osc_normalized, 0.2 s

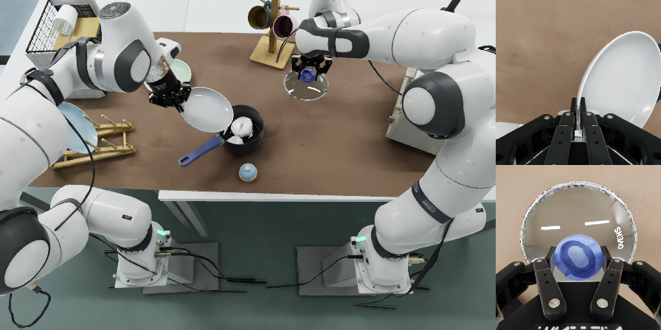R 572 -170 103, -1 1 -100, -10 -100 0, 60. L 336 256 215, 3 -17 -99, 24 -96 17, 7. Camera -207 19 930, 44 3 -90, 3 -100 -1

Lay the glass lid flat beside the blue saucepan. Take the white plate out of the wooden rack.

[0.017, -0.020, -0.162, 0.000, 0.000, 0.000, 0.55, 0.002, -0.318, -0.051, -0.223, -0.060, 0.004, 1.00]
